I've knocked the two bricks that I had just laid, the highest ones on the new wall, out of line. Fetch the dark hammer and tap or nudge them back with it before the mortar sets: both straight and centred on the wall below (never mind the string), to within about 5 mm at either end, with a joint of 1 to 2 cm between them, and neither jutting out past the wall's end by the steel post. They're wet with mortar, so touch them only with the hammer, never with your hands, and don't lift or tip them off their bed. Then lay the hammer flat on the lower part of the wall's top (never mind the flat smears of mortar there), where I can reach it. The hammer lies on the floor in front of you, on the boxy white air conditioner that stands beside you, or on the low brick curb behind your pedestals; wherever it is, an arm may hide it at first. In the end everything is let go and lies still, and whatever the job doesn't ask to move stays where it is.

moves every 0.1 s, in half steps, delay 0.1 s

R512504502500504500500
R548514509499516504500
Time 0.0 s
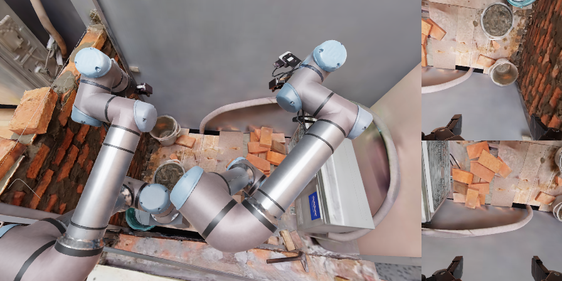C561 R574653396497588548400498497088 L424652390499589546400500496088

R602530517497536507500
R670550519497560514500
R742574510497584518500
R706564505498572516500
R753584482499588519500
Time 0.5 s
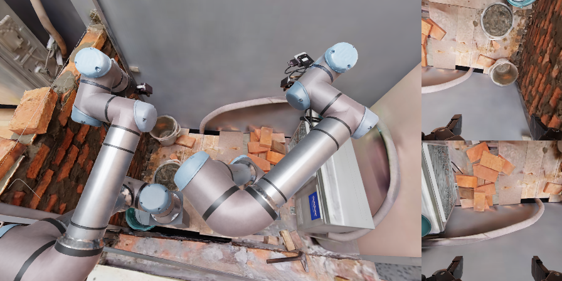C561 R592658398503588547402494519088 L424652390499589546400500496088

R690564478499568515500
R745588447499588519500
R689570454501568515500
R747598412501592520500
R691578425503572516500
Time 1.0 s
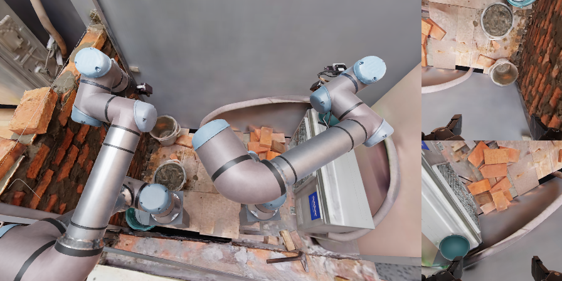C561 R625669394514589543419486557088 L424652390499589546400500496088

R745608372504596519500
R686584393503576514500
R729616334506600519500
R672590366505578515500
R705622304508600518500
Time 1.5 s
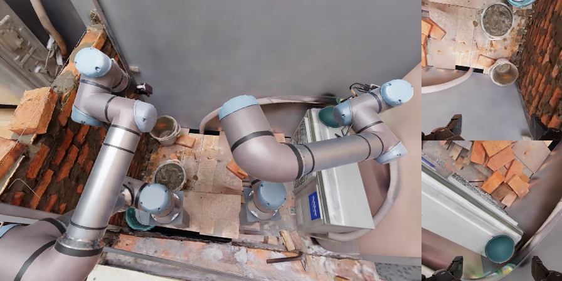C561 R658683378524590536453479586088 L424652390499589546400500496088

R651594343506578513500
R670622282509598516500
R623594326507576511500
R634620270510596514500
R596592320508574512500
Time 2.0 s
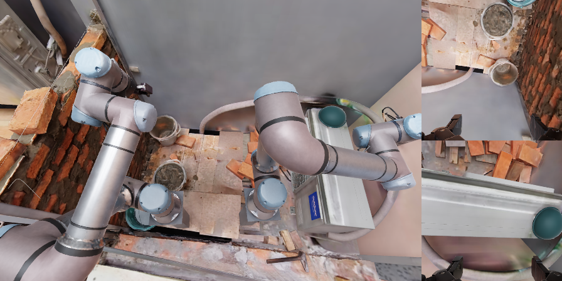C561 R683699351531591526498473596088 L424652390499589546400500496088

R597614272510590512500
R566588324507568509500
R562606284509580510500
R550614266512586509500
R535592310510570508500
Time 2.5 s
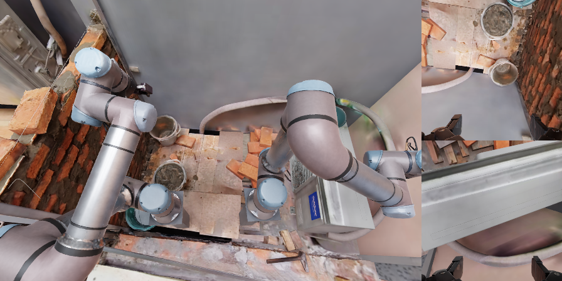C561 R697715321535592517538470587088 L424652390499589546400500496088

R523592308511572506500
R512580331509562505500
R505566363507552505500
R500546404505536504500
R498528442503522503500
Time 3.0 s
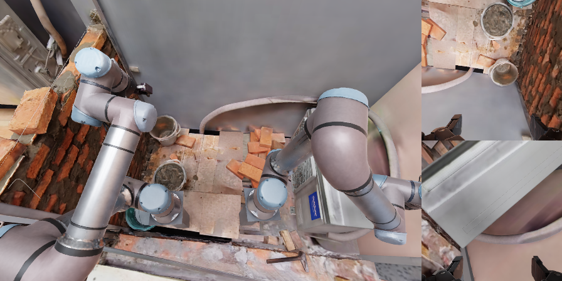C561 R701728293536593509567468567088 L424652390499589546400500496088

R499516468502512501500
R499508485
R501504492
R500502496
hold
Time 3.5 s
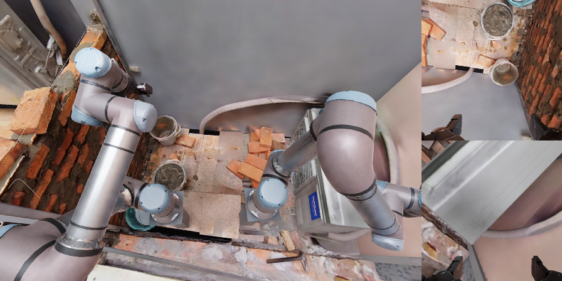C561 R701730288536593507572468561088 L424652390499589546400500496088

hold
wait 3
R500506494500502500500
R502526473503512503500
R499558440504526506500
R495598400509546510500
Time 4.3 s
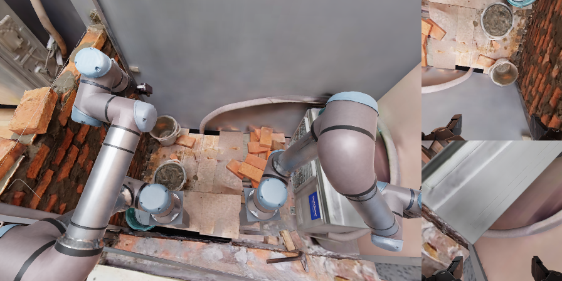C561 R701732286536593507573467560088 L424652390499589546400500496088

R485638360512564513500
R465678326515582516500
R468648358512568513500
R447672341514580514500
R419698328517594517500
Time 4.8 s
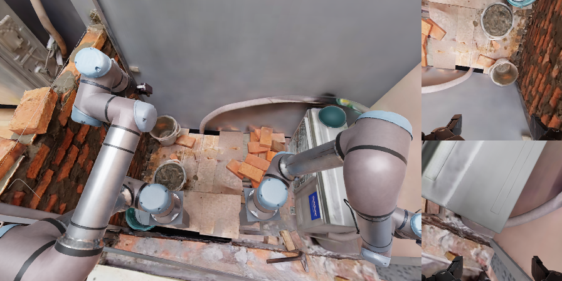C561 R698751267531595502590470532088 L424652390499589546400500496088

R428662362514576514500
R398690350516592515500
R367714349518604515500
R387674380514586514500
R355698381516598515500
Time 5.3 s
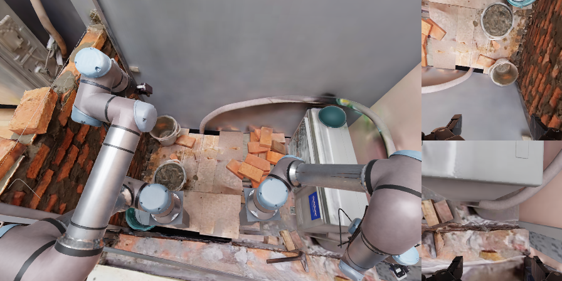C561 R688776246524597498597475491088 L424652390499589546400500496088

R327712392516608515500
R355670420513588511500
R329684431514598514500
R311688450514606514500
R346648467511584511500
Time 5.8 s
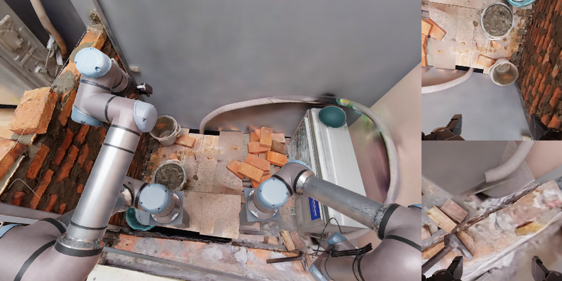C561 R663808228514599495578486439088 L424652390499589546400500496088

R331654483512592513500
R326650503512594513500
R318650519512600513500
R323640534512598513500
R343620543510588512500
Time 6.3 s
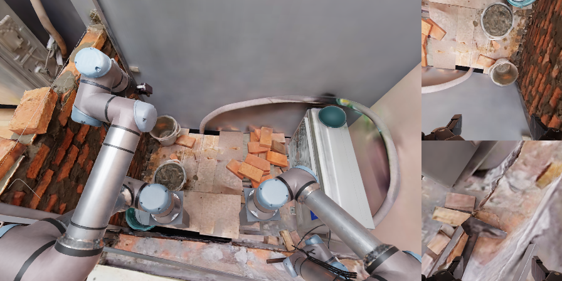C561 R637832226506600497539495408088 L424652390499589546400500496088

R372596544509574510500
R407568537506554507500
R441542527502534505500
R466524517501520503500
R482512508501510503500
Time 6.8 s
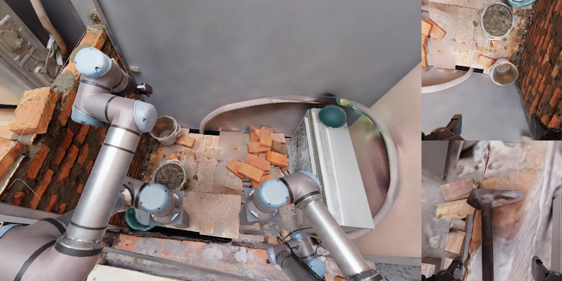C561 R619845231501600500505500400088 L424652390499589546400500496088

R490506503
R496504500
R497502501
hold
hold
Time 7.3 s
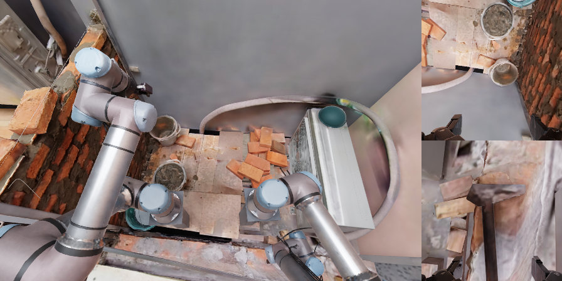C561 R617846232500600500502500400088 L424652390499589546400500496088

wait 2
R504526501500496500500
R514584508500490500500
R520640520500484500500
R522654526498484499500
R517624523498486499500
R511582517498492499500
R507544511
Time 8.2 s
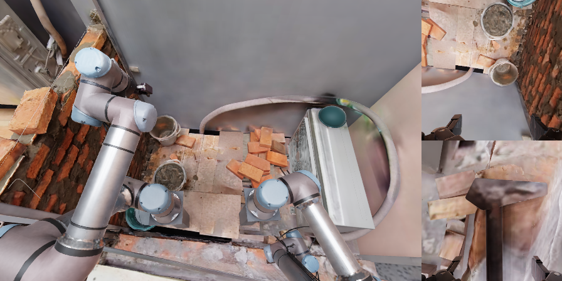C561 R619863235500600500507500400088 L424652390499589546400500496088

R504522506
R504510501
R502504501
hold
hold
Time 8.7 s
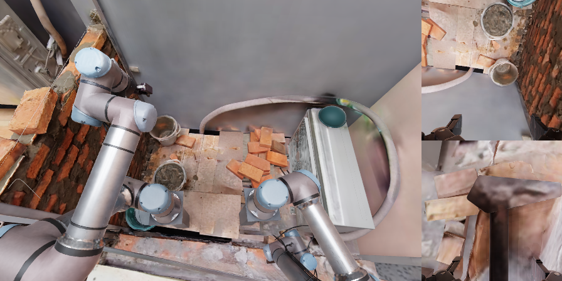C561 R620868236500600500509500400088 L424652390499589546400500496088

hold
hold
R500498500500500500460
R500498500500500500460
R500498500500500500460
hold
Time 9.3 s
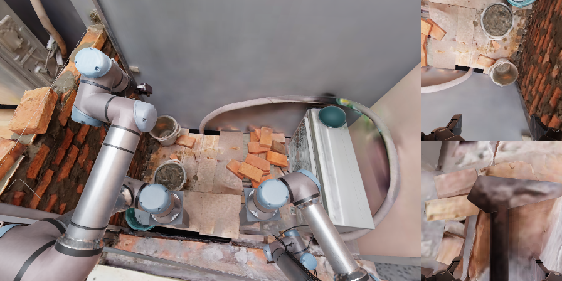C561 R620868236500600500509500400083 L424652390499589546400500496088

R501498498500500500460
R501498498500500500460
R501500498500500500460
R501500498500500500460
R500502500500500500460
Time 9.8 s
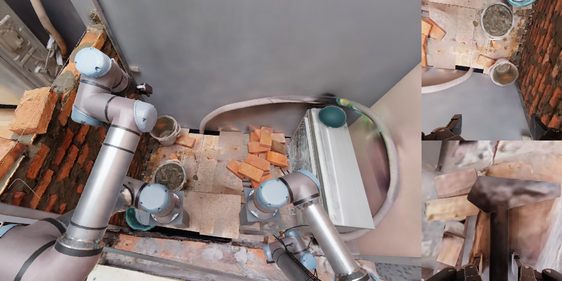C561 R620867236500600500509500400042 L424652390499589546400500496088

R500502500500500500470
R500502500500500500477
R500502500500500500477
R500454500500500500477
R500406500
R500358500
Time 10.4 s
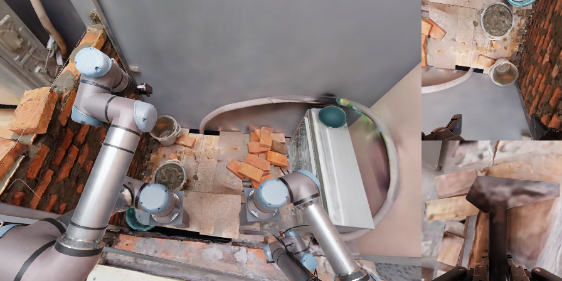C561 R620866236500600500509500400023 L424652390499589546400500496088

R500328500
R496314511503496514490
R495356513503496514490
R491354524506492528490
R490398520504494523490
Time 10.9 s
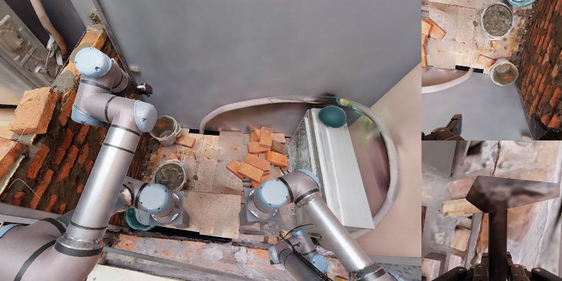C561 R620843236496600501510501400023 L424652390499589546400500496088

R492428514504496519490
R495458509502498511490
R498480506500498506490
R499490502
R499496502
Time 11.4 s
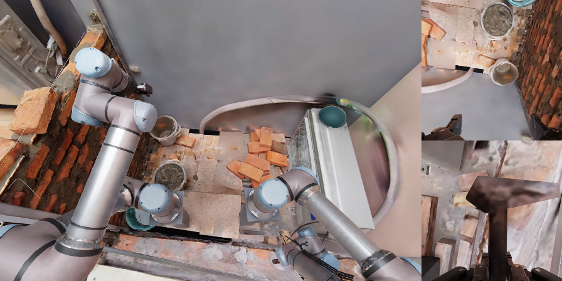C561 R619832238488599502512504401023 L424652390499589546400500496088

hold
hold
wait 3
R496456511500496513490
R493408525501492526490
R490364537499488536490
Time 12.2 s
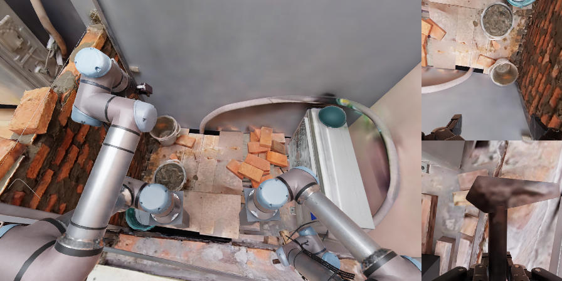C561 R619831238487599502512503401023 L424652390499589546400500496088

R489334547498486544490
R488320555494484545490
R489358545495486535490
R491356548492484533490
R490354554490482533490
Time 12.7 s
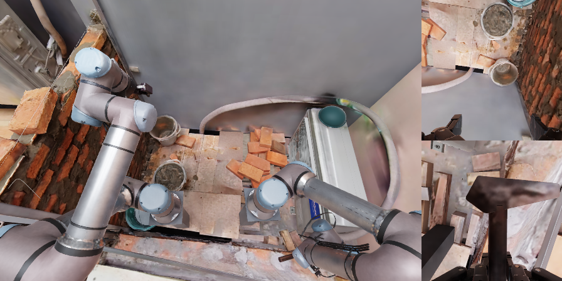C561 R618808245466594499519505402023 L424652390499589546400500496088

R491340563487480536490
R494330573485476535490
R495366558488482527490
R496364562486480527490
R497362571484478524490
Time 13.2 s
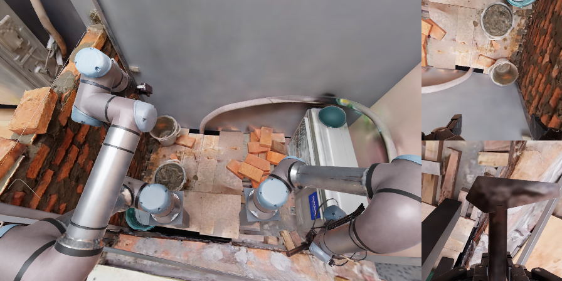C561 R617787253452587490527503404023 L424652390499589546400500496088

R499350583482474525490
R502344597482470525490
R503378578485476518490
R505378583485474518490
R506378592485474516490
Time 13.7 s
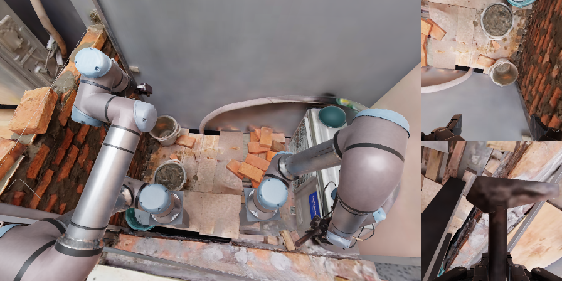C561 R617765266443579475540499408023 L424652390499589546400500496088

R508370608484470515490
R507366624484470515490
R503396599488476510490
R500396607489476511490
R497398616489476511490
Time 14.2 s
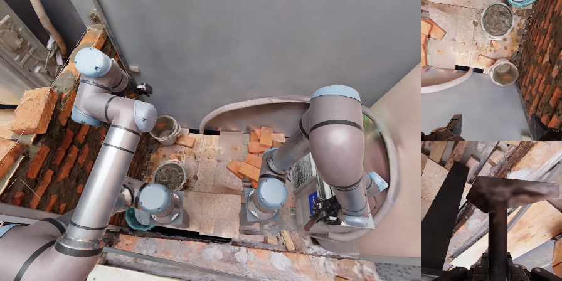C561 R618747281442572461552496415023 L424652390499589546400500496088

R495392633489474511490
R487390647491474514490
R486414617492482510490
R480416621493482512490
R480434597495486509490
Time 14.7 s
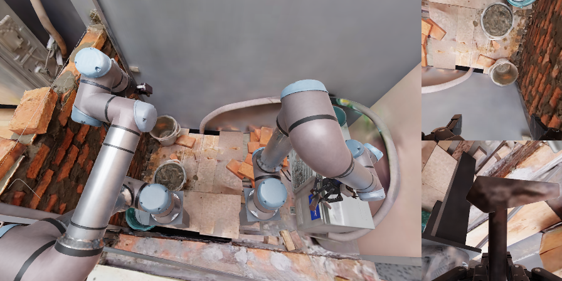C561 R618732300444566451563496422023 L424652390499589546400500496088

R480446580495490509490
R482458564495492507490
R484466554498494506490
R484470547498494506490
R486474544498496506490
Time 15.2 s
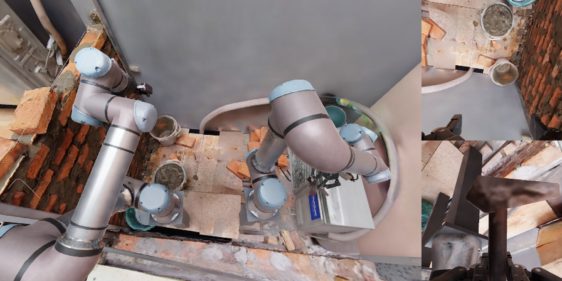C561 R615725312444563446567496426023 L424652390499589546400500496088

R486474544498496506490
R486474542498496506490
R490480533498496506490
R488480532498496506490
R488480532498496506490
